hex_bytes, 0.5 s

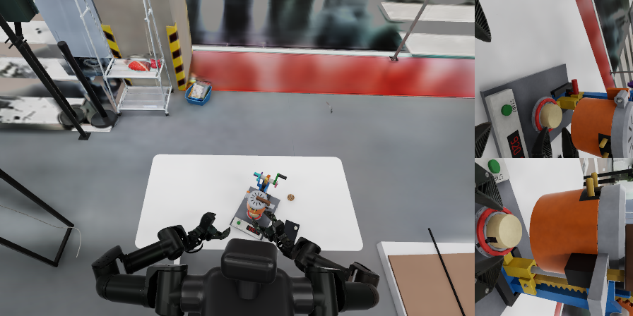R 138 1331 543, -49 33 80, 85 -1 53, 62. L -37 1316 504, 56 57 60, 73 0 -68, 96. Camera 1399, 2 83 56, 100 -2 0

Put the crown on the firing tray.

7239F75A56DF63B8E35A2800800800800800800001
